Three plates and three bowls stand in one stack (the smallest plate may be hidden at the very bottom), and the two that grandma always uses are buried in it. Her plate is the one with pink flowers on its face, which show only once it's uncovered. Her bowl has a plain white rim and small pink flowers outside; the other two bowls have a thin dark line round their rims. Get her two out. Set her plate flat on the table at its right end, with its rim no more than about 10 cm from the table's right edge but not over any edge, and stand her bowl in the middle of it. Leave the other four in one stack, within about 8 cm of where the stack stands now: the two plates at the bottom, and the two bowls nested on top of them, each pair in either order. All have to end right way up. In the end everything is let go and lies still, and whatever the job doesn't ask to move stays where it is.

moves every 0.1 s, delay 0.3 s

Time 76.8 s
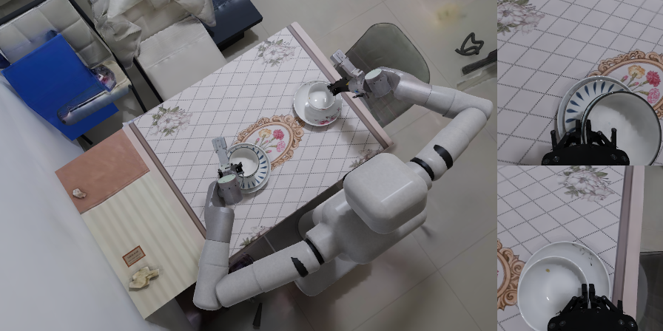C578 R582851408456583533569509571004e683784356 L483847326495588548595490529008e474784217

L501502499
L501502499
L501502499
L501502499
L501502500
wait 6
R500504500 L501505500
R500508500 L502509501
R500513499 L503512501
R500515500 L503514501
R500516499 L503515501
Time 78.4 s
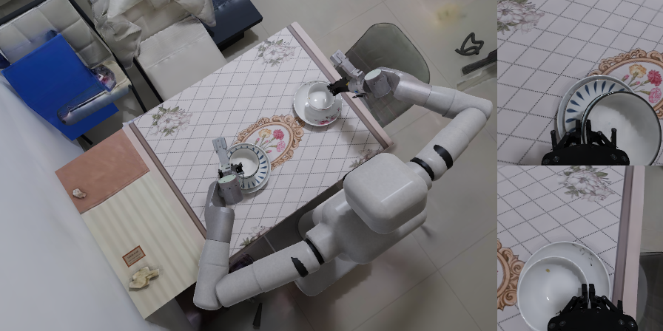C578 R582852408456583533569508572004e683784356 L483849326495588547595490529008e474785218

R500514499 L503513500
R501512499 L502511500
R501512500 L501511500
R501508501500501500525 L501507500500500500527
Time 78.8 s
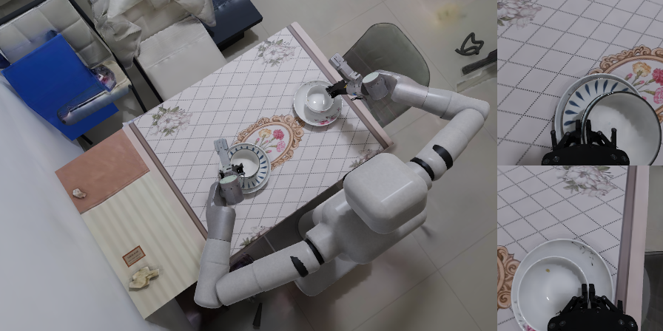C578 R582858408456583533569508572004e682787356 L484854326495588547595490529008e474786218

R501503500499501500525 L501503500500500500527
R501501500499500500519 L501501500500500499521
L501501499500500499505
R501500502
